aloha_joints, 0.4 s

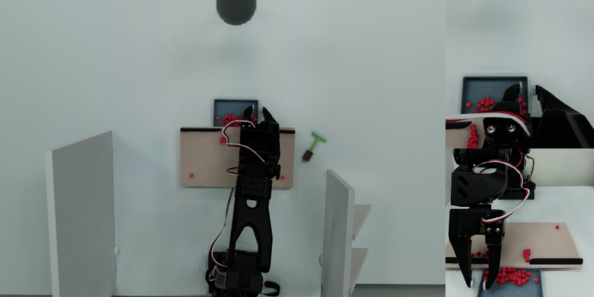R joints 8 30 -1 31 99, 309 -35 8, 52 -6 -85, -4 -100 5, 13. Camera 350 -1 695, -16 3 -99, -1 -100 -3
[0.144, 0.522, -0.020, 0.533, 1.733, 0.11]

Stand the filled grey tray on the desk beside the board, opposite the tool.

[0.136, 0.571, 0.013, 0.457, 1.729, 0.09]
